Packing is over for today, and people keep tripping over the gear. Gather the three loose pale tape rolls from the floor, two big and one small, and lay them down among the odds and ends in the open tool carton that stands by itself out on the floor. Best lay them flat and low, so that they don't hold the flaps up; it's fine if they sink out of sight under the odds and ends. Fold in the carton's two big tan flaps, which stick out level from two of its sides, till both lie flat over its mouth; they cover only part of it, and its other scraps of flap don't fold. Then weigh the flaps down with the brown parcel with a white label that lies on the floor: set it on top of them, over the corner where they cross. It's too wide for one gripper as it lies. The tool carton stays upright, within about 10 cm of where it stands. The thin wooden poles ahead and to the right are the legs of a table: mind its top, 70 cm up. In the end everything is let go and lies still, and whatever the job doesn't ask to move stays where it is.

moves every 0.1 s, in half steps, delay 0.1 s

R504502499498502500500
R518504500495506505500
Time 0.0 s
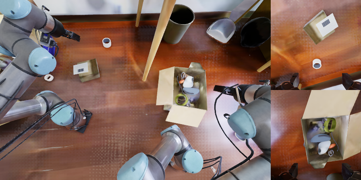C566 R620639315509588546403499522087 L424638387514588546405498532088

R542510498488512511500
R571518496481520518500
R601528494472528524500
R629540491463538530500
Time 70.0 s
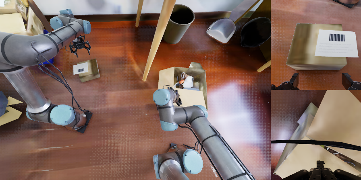C566 R585693326557577530454500589000 L411717414517587455406500465088

R519534525496500509500
R521536524496500509500
R522536526496498509500
R522538526496498509500
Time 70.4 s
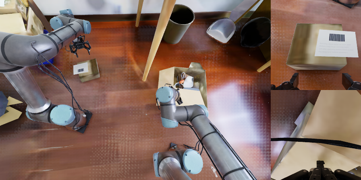C566 R587697328554579528453500589000 L411717414517587455406500465088

R519536525496498509500
R516530519497500507500
R513522516
R498486511502504502500
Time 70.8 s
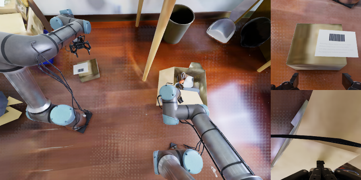C566 R589701331551581527453500588000 L411717414517587455406500465088

R485452505506506499500
R447426500519514494500
R416404498531522490500
R389396498540528486500
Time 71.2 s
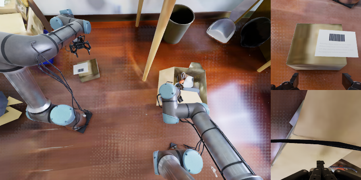C566 R587698332552581528455498589000 L411717414517587455406500465088

R373392495546532483500
R364390494549534482500
R360390493549536482500
R358390494551536482500
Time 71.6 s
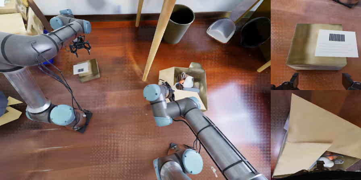C566 R573686331561572533467485593000 L411717414517587455406500465088

R358390494551536482500
R391416495540526484500
R424442497526518489500
R457464498517510493500
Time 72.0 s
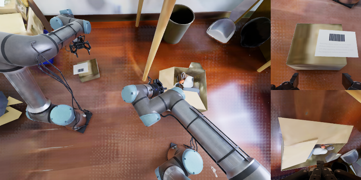C566 R556673330572559537480468592000 L411717414517587455406500465088

R478480500507504496500
R490490502
R496494503
R498496502
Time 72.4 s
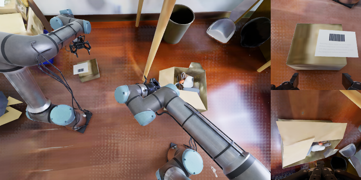C566 R553671330574557537481465592000 L411717414517587455406500465088

hold
hold
hold
hold
hold
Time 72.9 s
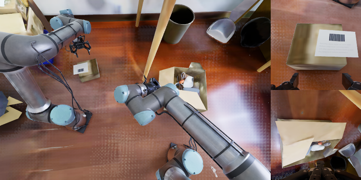C566 R553670330574556537480465592000 L411717414517587455406500465088

R496518503498500498500
R483562507491502496500
R466626513480502490500
R449698510470504482500
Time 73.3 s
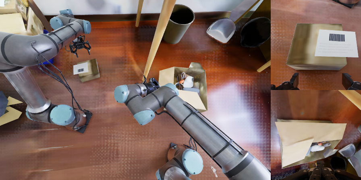C566 R552674331574556536480467592000 L411717414517587455406500465088

R441756502460504475500
R453714497467504478500
R460734482465504476500
R471734467466504474500
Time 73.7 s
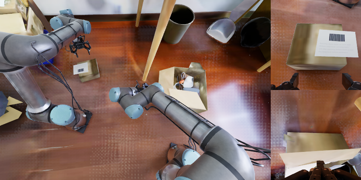C566 R546698332579554528480481596000 L411717414517587455406500465088

R479730457466504474500
R487692458473504477500
R493634467482504483500
R496580478490502490500
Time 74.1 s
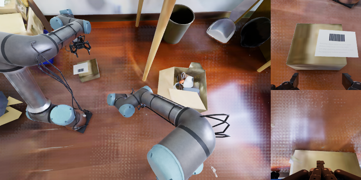C566 R544724328585549519480496598000 L411717414517587455406500465088

R497542486495502495500
R498520492
R499510496
R498504498
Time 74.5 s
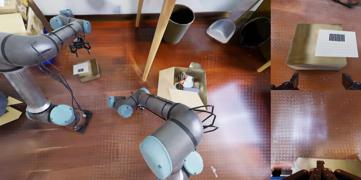C566 R543731326587547517481500598000 L411717414517587455406500465088

hold
hold
hold
hold
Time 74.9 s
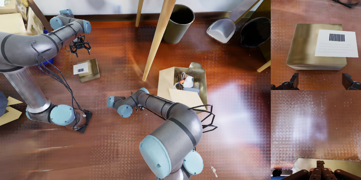C566 R543732326587547517481500598000 L411717414517587455406500465088

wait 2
R523486504
R544472507
R570454515
R589440517
R598430519
R602424518
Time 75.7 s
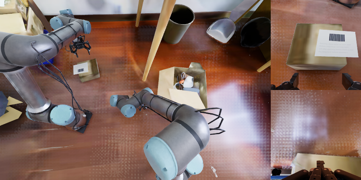C566 R551726328587547517481500598000 L411717414517587455406500465088

R582408514
R561394508
R542382504
R526374499
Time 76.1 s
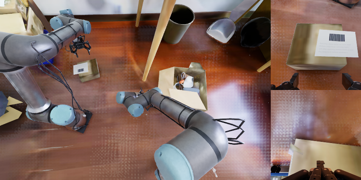C566 R560717329587547517481500598000 L411717414517587455406500465088

R532374496499500504500
R540376494498500511500
R559388490496500519500
R577400487495500525500
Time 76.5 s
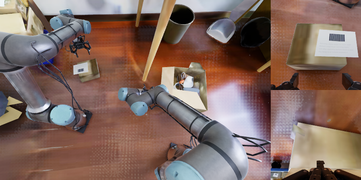C566 R563702329586549517481500598000 L411717414517587455406500465088

R592414482494500532500
R600422480493500534500
R590440482494500532500
R578456484495500527500
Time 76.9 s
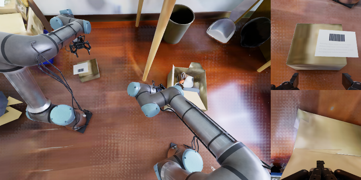C566 R573691327579559515481500598000 L411717414517587455406500465088

R565470487496500523500
R557480489498500519500
R551486490497500517500
R539490492498500513500
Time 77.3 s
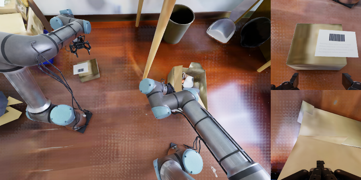C566 R583686326572568514481500598000 L411717414517587455406500465088

R534504495498500513500
R530516498498500511500
R530526498498500511500
R533534500498500511500
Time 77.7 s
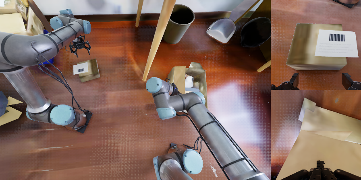C566 R586686325569571513481500598000 L411717414517587455406500465088

R533536500498500511500
R533538500498500511500
R533540500498500511500
R528532498498500509500
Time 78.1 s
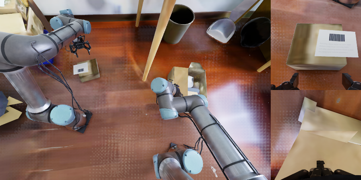C566 R590691325565575513481500598000 L411717414517587455406500465088

R528534498498500509500
R528534498498500511500
R529536500498500511500
R531538500498500511500
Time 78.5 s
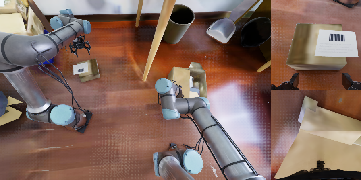C566 R593694325563577512481500598000 L411717414517587455406500465088

R531538500498500511500
R533540500498500513500
R531540500498500511500
R526534499498500509500
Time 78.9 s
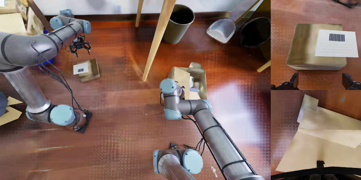C566 R596698326559580512481500598000 L411717414517587455406500465088

R520526498499500506500
R504492501503502504540
R491458504507502503540
R456432515521504504540
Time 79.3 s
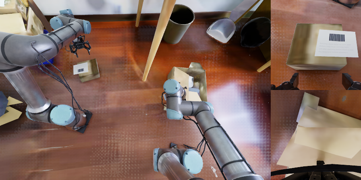C566 R599701326556582511481500598000 L411717414517587455406500465088

R424412525534508507540
R397404535545510509540
R381402538553510510540
R374400542555512511532
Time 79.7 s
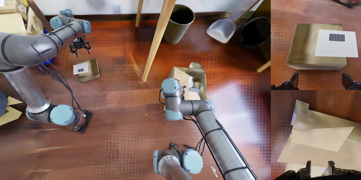C566 R589691329555581521484485598040 L411717414517587455406500465088

R370400542557512511529
R368398543559512511524
R368400543559512511512
R400424532544508507500
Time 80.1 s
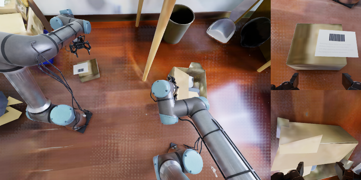C566 R574679334553576538490461592070 L411717414517587455406500465088

R433448522530506506500
R462470512517504503500
R481484506509502502500
R492492502
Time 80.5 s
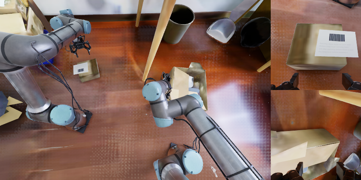C566 R566673337552572546493450586069 L411717414517587455406500465088

R496496501
hold
hold
hold
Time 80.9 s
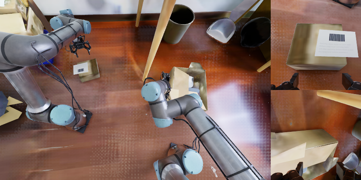C566 R565672337552572546494449586069 L411717414517587455406500465088

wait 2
R498502502
R486502513503502504500
R467502527506506511500
R442504544512508518500
R412508560516512527500
R385512576520516537500
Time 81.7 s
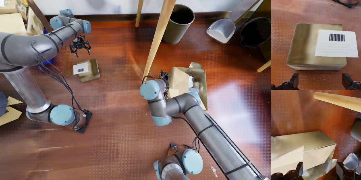C566 R562672340550573547497447585069 L411717414517587455406500465088

R357518590523520544500
R331526601525524552500
R305534606524528558500
R283544609523532563500
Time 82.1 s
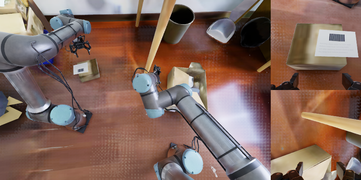C566 R543674352540576551516439578069 L411717414517587455406500465088

R262554607520534567500
R312544578514528552500
R298554573513530555500
R285564565509532557500
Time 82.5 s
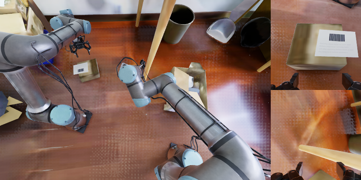C566 R521679363528580553539440570069 L411717414517587455406500465088

R258578563509534564500
R303566547504528552500
R292574540503530555500
R282584531499530555500
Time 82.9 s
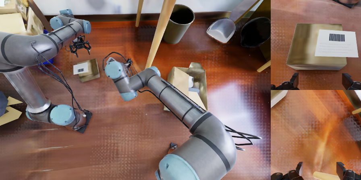C566 R495686370515583553560449561069 L411717414517587455406500465088

R264596523498534560500
R311580513497526547500
R307586504493528548500
R309590495491528547500
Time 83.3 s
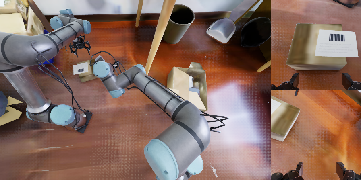C566 R470696374503585552577465553069 L411717414517587455406500465088

R304596488489530547500
R305598482487528547500
R320596475486526544500
R344586472487524537500
